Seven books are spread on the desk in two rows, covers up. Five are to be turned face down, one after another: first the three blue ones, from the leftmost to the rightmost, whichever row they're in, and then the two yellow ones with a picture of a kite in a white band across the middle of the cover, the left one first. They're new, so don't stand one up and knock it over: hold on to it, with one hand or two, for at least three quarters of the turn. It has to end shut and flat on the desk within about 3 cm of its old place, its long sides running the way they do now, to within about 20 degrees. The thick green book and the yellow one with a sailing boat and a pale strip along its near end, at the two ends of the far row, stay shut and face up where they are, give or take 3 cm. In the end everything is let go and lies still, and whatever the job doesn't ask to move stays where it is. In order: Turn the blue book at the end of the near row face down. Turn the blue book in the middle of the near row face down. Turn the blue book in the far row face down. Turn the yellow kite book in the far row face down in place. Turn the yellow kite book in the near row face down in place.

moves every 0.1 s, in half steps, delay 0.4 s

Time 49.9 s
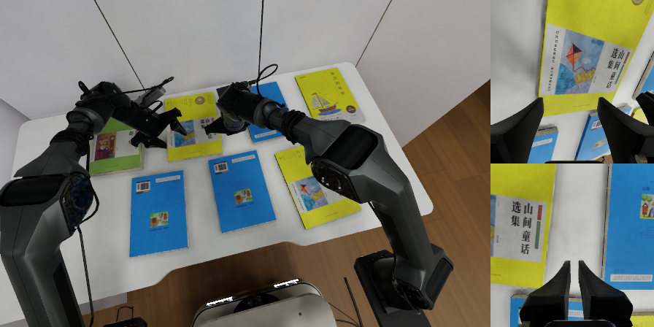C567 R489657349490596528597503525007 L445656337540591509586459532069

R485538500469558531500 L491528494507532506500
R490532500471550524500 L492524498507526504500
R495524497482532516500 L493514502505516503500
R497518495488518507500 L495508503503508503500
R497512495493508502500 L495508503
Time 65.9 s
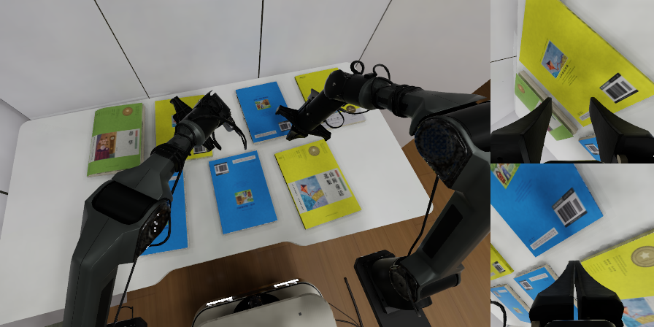C567 R532654340464593503587535465000 L451650342455584530559553439043

L421558519517440449493
L451558513515444448494
L475552510513448450500
L497546503509456455500
L511540499506462460500
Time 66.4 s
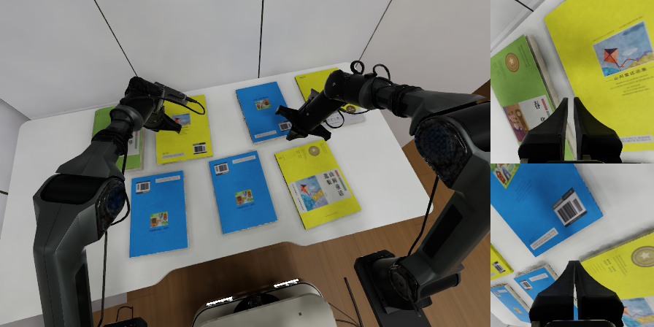C567 R532654340464593503587535465000 L424657348475593525594530484002

L515530498502476474500
L515520498500486484500
L511516497498494491500
L509514496500496494500
L509512498
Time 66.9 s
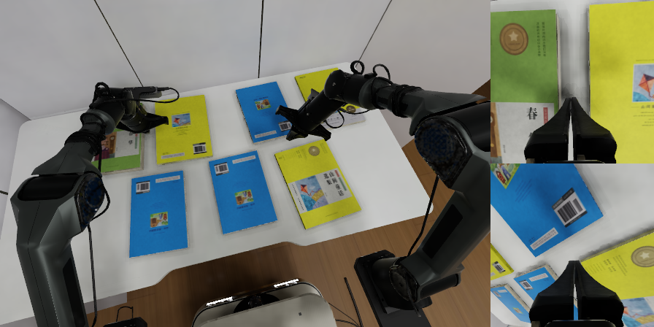C567 R532654340464593503587535465000 L420664350492596527599504515000

L507512498
L505508497
L503508497
L502506499
hold
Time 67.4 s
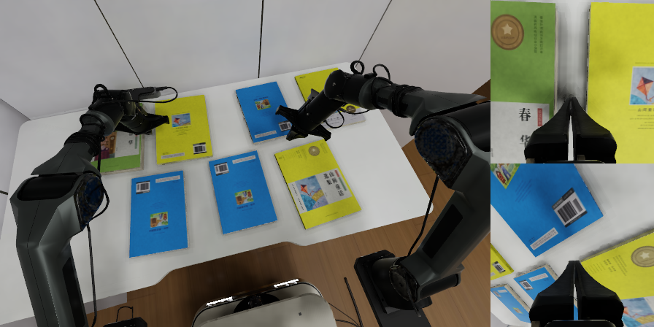C567 R532654340464593503587535465000 L421665350494596528599501516000

hold
hold
hold
L510500502
L522500503
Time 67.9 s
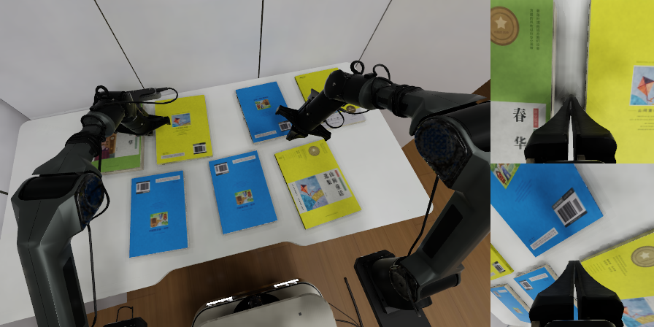C567 R532654340464593503587535465000 L421666349495596527598500517000

L532500506
L539500508
L541500508
L540500506
L546500505
L552502505
L543502501
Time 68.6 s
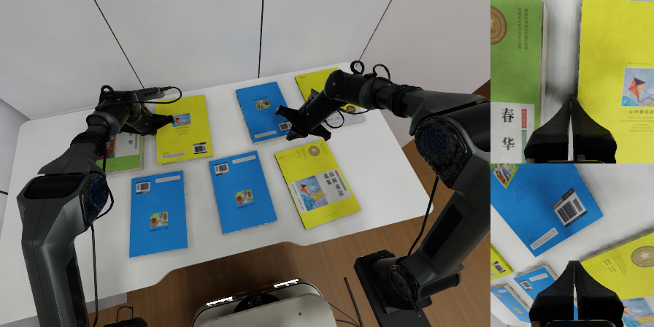C567 R532654340464593503587535465000 L424666350495596528598499519000

L533504498
L516498494
L502488492
L494468490
L488446489
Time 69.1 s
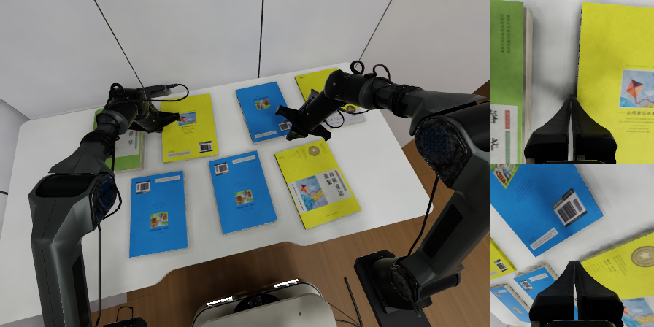C567 R532654340464593503587535465000 L429665352495596528598500519000

L490452491
L493466496
L496482499
L499488498
L498488500
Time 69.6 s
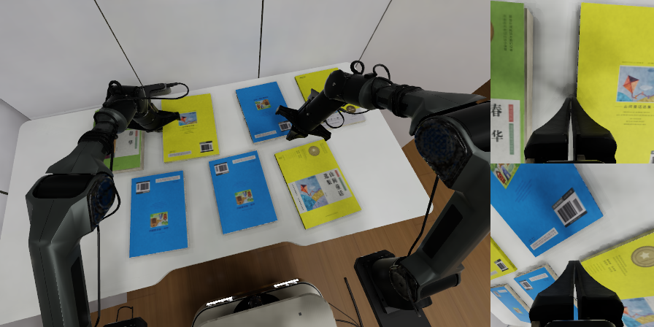C567 R532654340464593503587535465000 L429662351495596527598500518000

L500488500
L500488500
L500490502
L501492502
L502496500
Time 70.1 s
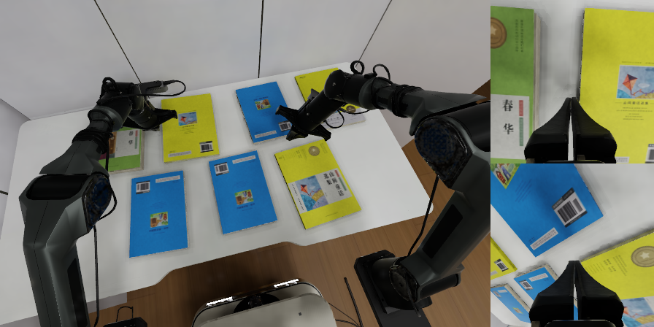C567 R532654340464593503587535465000 L428660350495596526598500518000

hold
hold
hold
hold
hold
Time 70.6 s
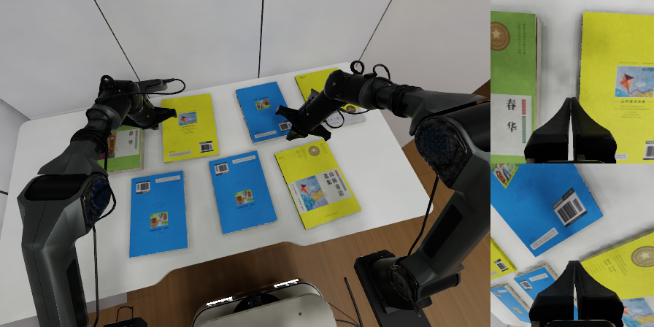C567 R532654340464593503587535465000 L428658351495596527598500518000

hold
R511500499 L524486496499502498500
R520500495500498500500 L549470492497504495500
R532500489500496498500 L585464482494506490514
R538500487500494498500 L609464476493506488506
R546500483500494498500 L630470467491506485505
R552500480501494496500 L642478459490508483500
R555500477501494496500 L651486449488508483513
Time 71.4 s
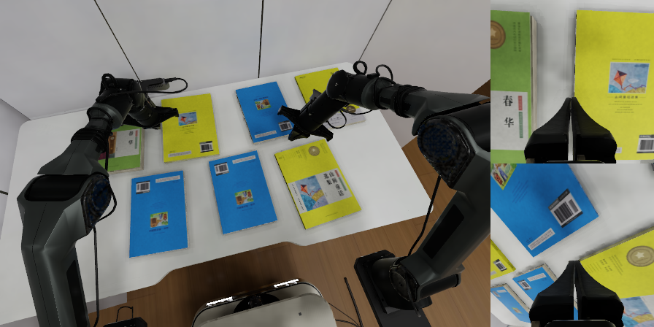C567 R534654339464593503587535465000 L431656350496597526599499516002

R557500477501494496500 L655494440486508482511
R562502476501492496500 L660498431484510482517
R564506475501492494500 L661500427484510482513
R565508473501492494500 L660502423484510482519
R563512470501492494500 L658504420484508482514
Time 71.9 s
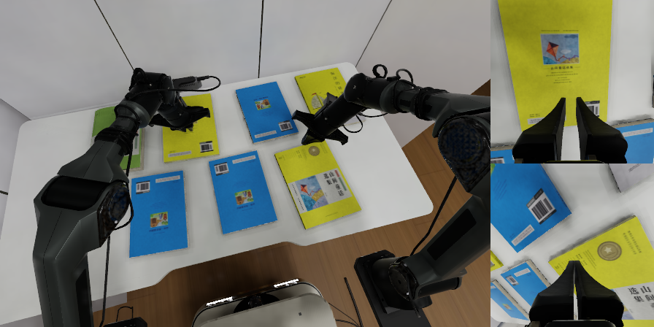C567 R544654335465594502588533467000 L459651343508598520599490510015

R563514472503492495500 L653506417484508482518
R561518472503492495500 L649508416486506482513
R559520471503494495500 L643516414485506484523
R557522471504494493500 L636524419487504484517
R552524474504494493500 L622534425487502484508
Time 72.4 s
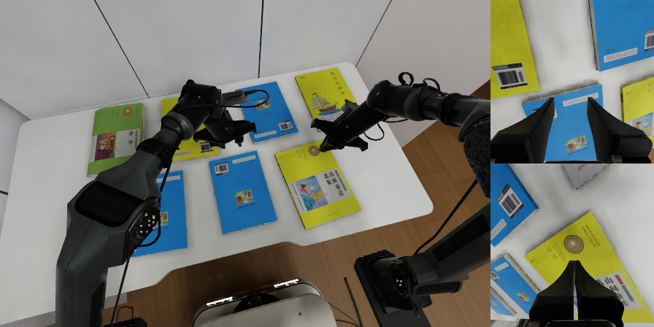C567 R557655330467595501590531469000 L492650328521597510598478503044

R548526475503494495500 L612540431489500485500
R543528478503494495500 L593544441491498487500
R536528480503494495500 L579548448490498489500
R526530486503496497500 L554548464493494494500
R517532488 L537548476493492496500
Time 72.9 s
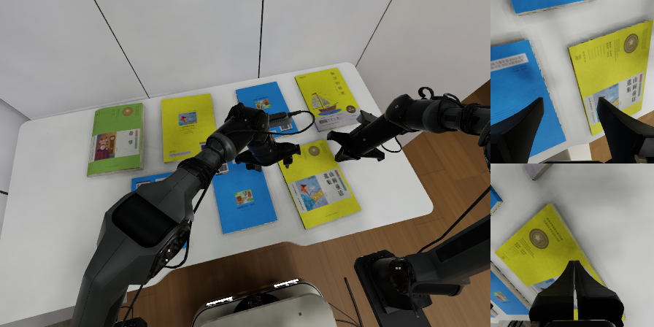C567 R569659323471596502592529472000 L522653310533594500594467500069

R510534492502498499500 L519542490497492497500
R503532495 L509536496496492499500
R501524496 L504526499
R499516498 L502518499
R499510496 L502512499
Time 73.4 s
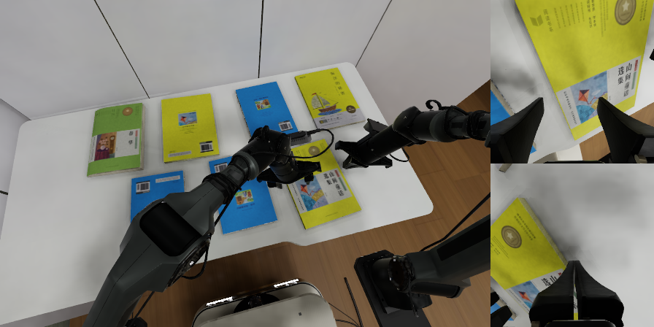C567 R574664320473596504593527475000 L533660303538593497593462503069

R499508496 L502510499
R499508496 L502510499
R499508496 L502510499
R499508496 L502510499
R499504498 L500508498
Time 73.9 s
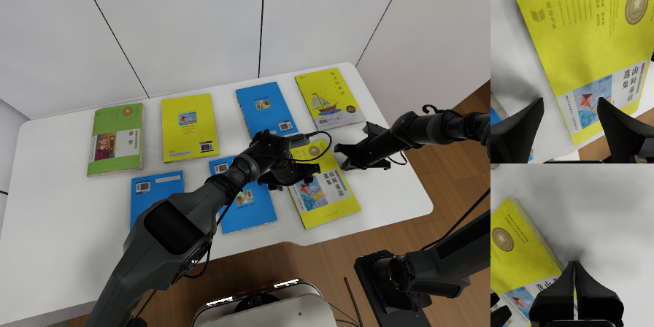C567 R575666321473596505593527475000 L533662303538593497592462506069

R499504498 L500506498
R499504498 L500506498
R499504498 L500506498
R499504498 L500506498
R495500497 L506502500500502500500
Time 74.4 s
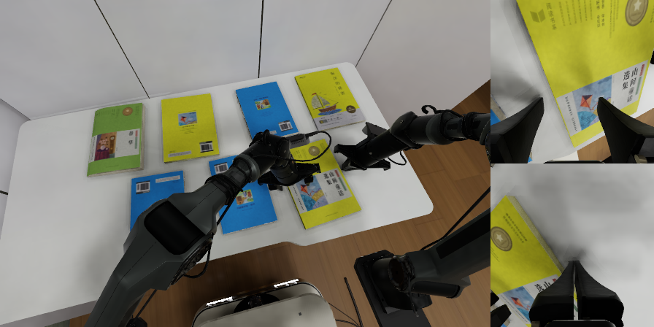C567 R575666320473596505593527475000 L534663303538592497592462507069

R491496496500498500500 L511498499500502498500
R485496494500496500500 L513500499
R481498493498494500500 L509504496
R478498490498494501500 L509504496
R480500491498494501500 L507506496
R483500487496496501500 L507506496500502500500
R481500485495496503500 L507508496500502498500
R480500483493496504500 L511504497501500494500
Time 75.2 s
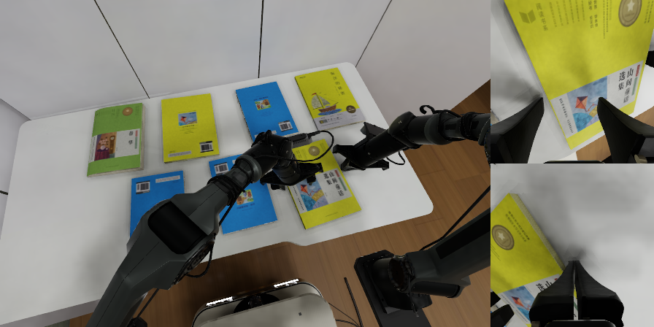C567 R573666320473596505593527477000 L536662303539592498592461506069

R479502478493496504500 L517500496502500492500
R475502475490496506500 L526466502506498483500
R470502472488496507500 L535434509511498474500
R469502469488496507500 L543400511519498466500
R467502467488496507500 L548366514526498461500
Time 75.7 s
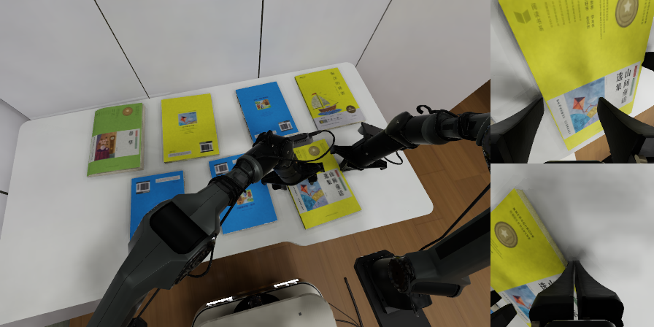C567 R572666320473596504594527478000 L537662304540591498591460507069

R467502467486496507500 L546362514542506465500
R467502467486496507500 L543366517557510469500
R467500467486496507500 L541384517580518477500
R468502465486494507500 L539402510594524487500
R468502465486494507500 L538416503605526493500
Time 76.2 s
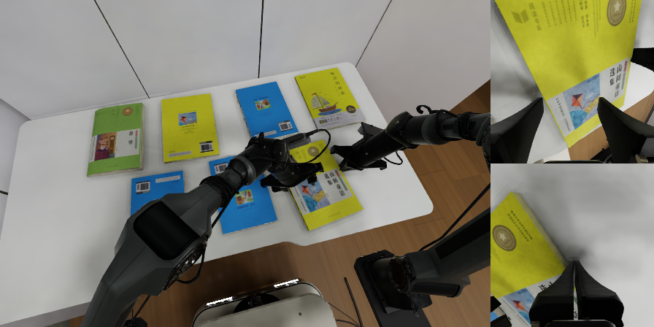C567 R572666320473596504594527478000 L537658302548588500587452508070

R468502465486494507500 L539422500610526497500
R467502467488496507500 L541426500607518492500
R469502467488496507500 L542430498600510488500
R472502470488496507500 L541434502577492474500
R475500475490496506500 L539436502557478461500
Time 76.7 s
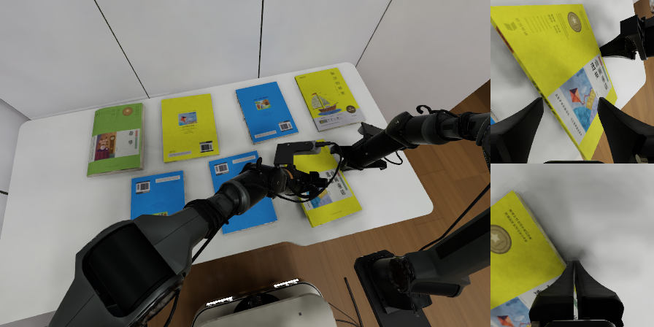C567 R572666320473596504594527478000 L537651300553579530584453475070

R479500478491498504500 L533434508530464439500
R484502482493498504500 L526430513509454422500
R487500484493500502500 L520424519490454409500
R491500487 L515422522480456400500
R491500485 L515426522471468402500
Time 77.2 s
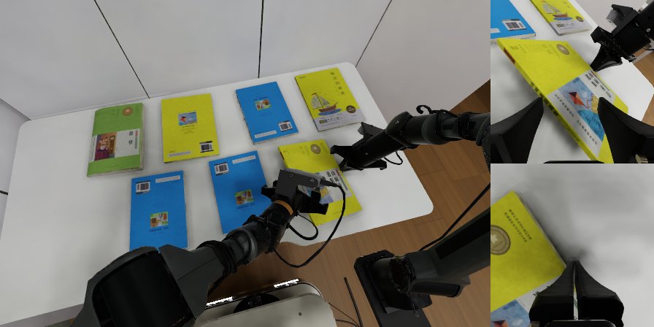C567 R572666320473596504594527478000 L538651299554553565584463461070

R493500488495500503500 L515432520466478405500
R495500488 L523448516467500426500
R495500488 L528460513473518444500
R497500489 L530472512483532469500
R499500489496502501500 L531480510490540483500
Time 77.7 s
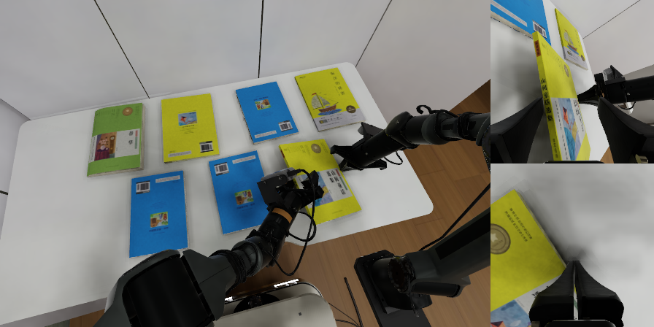C567 R572666320473596504594527478000 L537645304550532580553415501070

R503494495498502500500 L513512505492538500460
R511488499500504500500 L500536502493532513460
R511488499 L498520501498520510460
R509488498 L503494505503512503463
R502488499 L508476508507506498476
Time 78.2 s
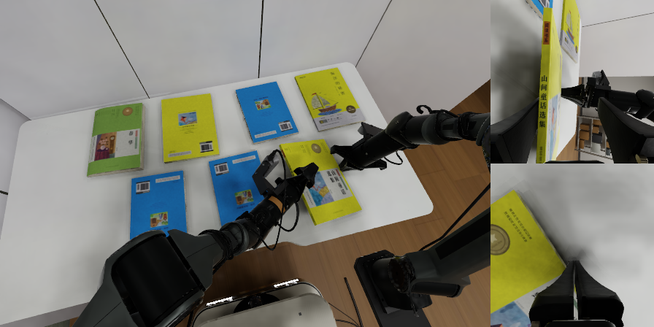C567 R572666320473596504594527478000 L539647306568534565534407513056

R500488498 L506476510507504498491
R500488498 L506476510507504498491
R500490498 L506476510507504498491
R500492498 L504478507506502500491
R500494498 L503482505
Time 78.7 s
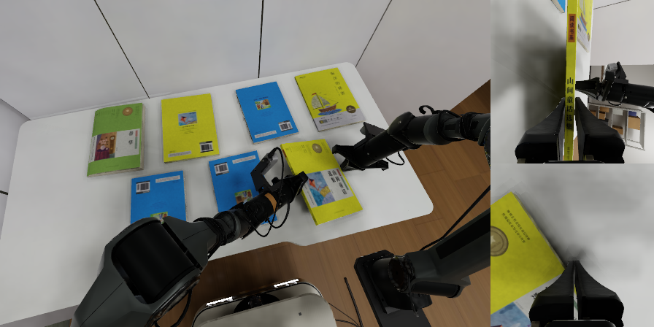C567 R573666320473596505593527477000 L538652305571539558539409514009

R500496498 L503486505
L501486502
L501488502
L501490502
L501492502
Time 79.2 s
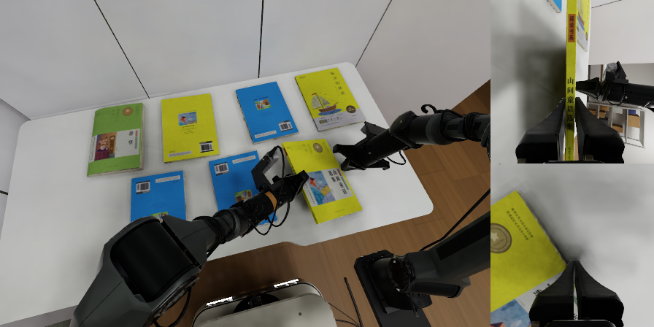C567 R573665320473596505593528477000 L539651305572538558539409512009

L502494500
L502494500
L502494500
L502496500
hold
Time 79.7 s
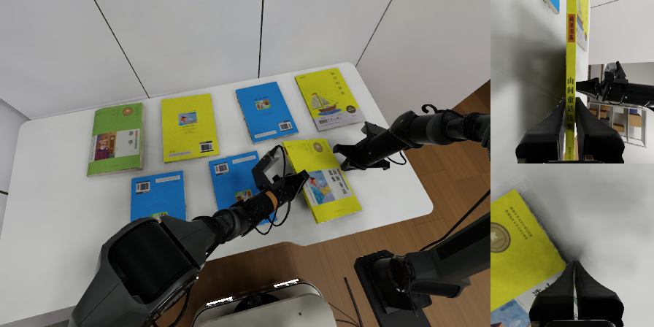C567 R573665320473596505593528477000 L539651306572539558540409511009

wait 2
R516488504500512500500 L509474506513506497492
R530474505502524500500 L515448514526512494492
R552458505502540500500 L520428517546520497492
R565448506504548501500 L523414522558524498492
R578444501504556499500 L523404522572528500492
R587440499507560498500 L522402520580530502492
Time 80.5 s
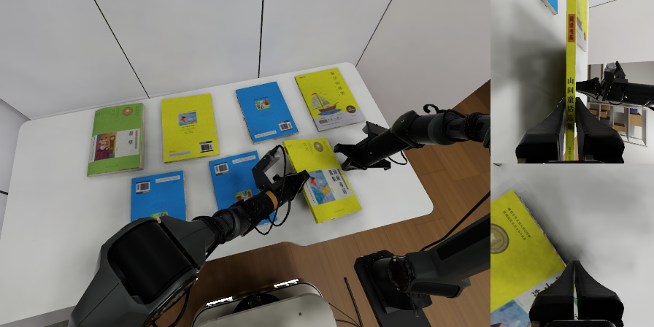C567 R576663320473596506592528472000 L539650306573537558541409506009

R592440496509562496514 L519408515587530507492
R592438494512562495508 L516420510590530510492
R584438492512556495515 L511434505596530514492
R575438490512552495510 L508442502601530517492
R558440490514542493526 L503454497604528520492
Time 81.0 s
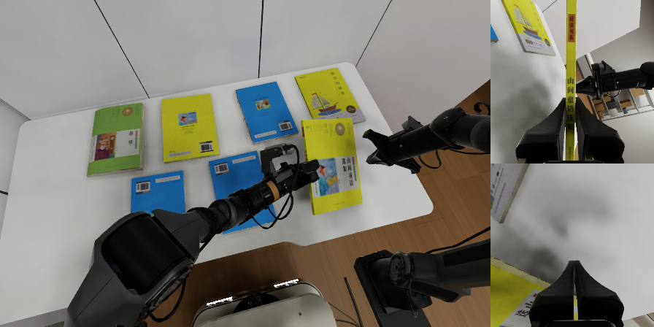C567 R591653320478596519577529443002 L543636310582517554542417462009

R546440489515536491521 L502462492606528522492
R530440487515526491531 L499478489606526522492
R518442484513522491522 L495492486605526524492
R504444483513512489529 L491512485605526526492
R495448480511506488520 L489526485602526528492
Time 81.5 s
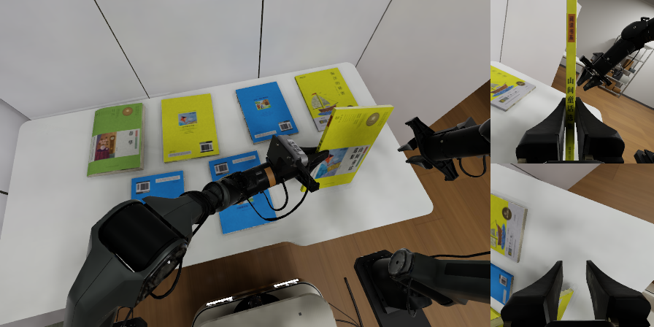C567 R607639318492594534552533421034 L546625312593498538535469412009

R483452477511498488529 L487542486599526531492
R473454475511494488521 L485552486595526532492
R465460475509488488510 L483564487591528533492
R463462476509486488500 L480576489586528536492
R463468476507484489500 L479586495579526538492
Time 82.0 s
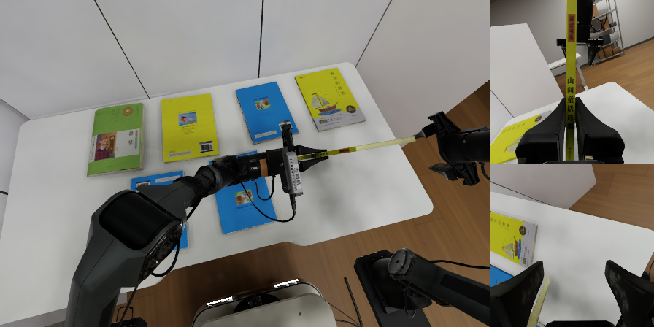C567 R609627314504590543544537418084 L545625309599499514513546412009

R465472477507484489500 L476592496574524541492
R468478480506484491500 L477588500565520543492
R473482485506486491500 L479584503557516543492
R484488492503490495500 L479574503545510544508
R492494500503494497500 L484562500536504544500
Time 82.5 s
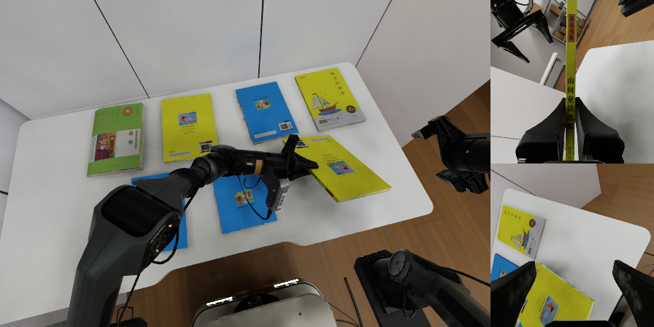C567 R603619308507587549553539425099 L542637306598520496480589458009

R495496503 L489544495528496538514
R497498503 L489554495521492538506
R499496506 L487562495510482535519
R499496506 L492552498499474529516
R499496506 L494540500494470523531
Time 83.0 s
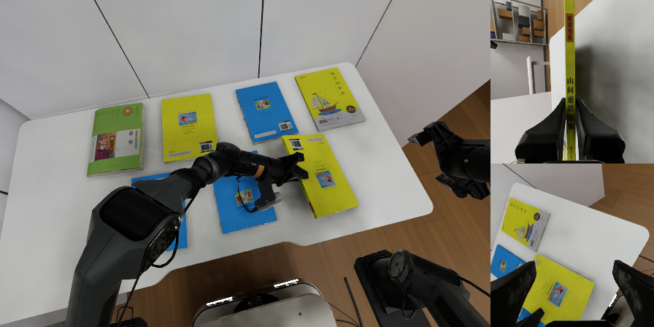C567 R599616305508585552558538429099 L539648305588547497453588495012

R500496506 L493532502491468518523
R501496504 L485526502490472514525
R501496504 L477522502490474514515
R501498504 L467520500489476512508
R503498503 L459520500489478512500
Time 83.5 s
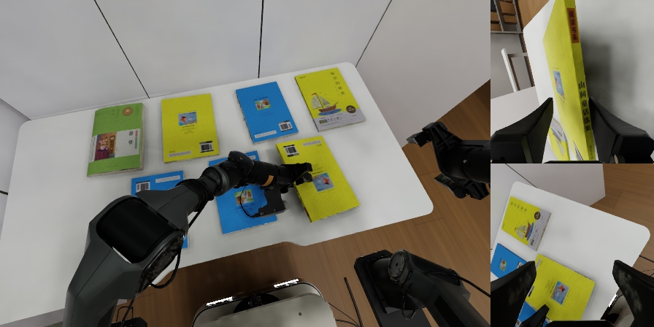C567 R598616305507585552559538429099 L539654303577563510437578496054

R503498503 L455524497491482510500
R503498503 L455524499491484510500
L464524503494488509500
L473524508494488507500
L476532506494490509500
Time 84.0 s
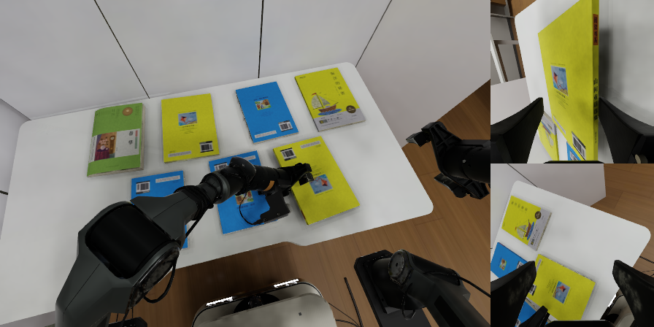C567 R598616305507585552560538430099 L536654302573567514434574487070

L476534504494490509500
L476534504494490509500
L478534505494490509500
L481528503494492507500
L487522501497494505500
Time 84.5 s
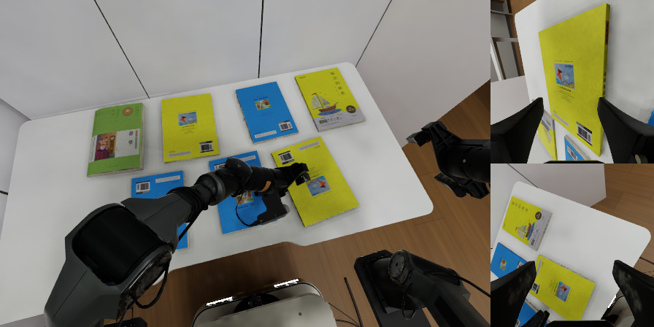C567 R598616305507585553560538430099 L534653302572567515434574486070

L492518498
L497510497
L500504498
hold
hold
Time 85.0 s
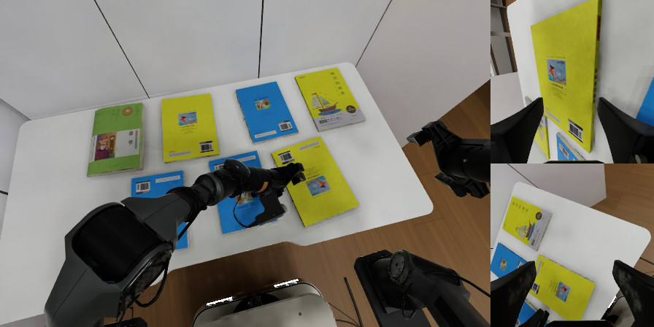C567 R598616305507585553560539430099 L531656303570570517433572481070

hold
R493496496500496498500 L492476500497488495500
R487494493501490496500 L481454501494474492500
R479490486502484492500 L456432503490454489500
R470486480503478488500 L436416507488440489500
R462488472503474488500 L410410504484428488500
R460494463501472486500 L393410500481422485500
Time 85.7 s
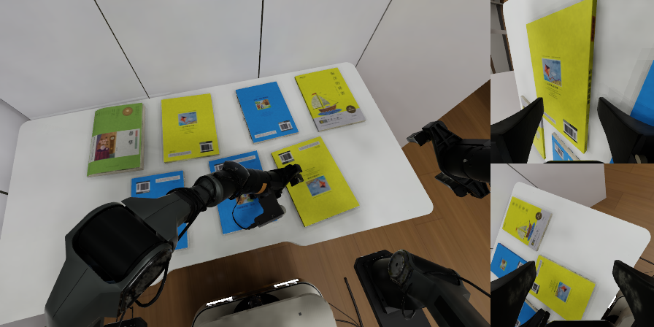C567 R598615305507584553561538431099 L529656302568570519434571476070

R457496458501468486500 L372410493480416483507
R457498458501468486500 L359410487480410481507
R457498458502466484500 L347414476479408476508
R457498456504466484500 L339416468480406474505
R458496454504464484500 L334420456479406468508
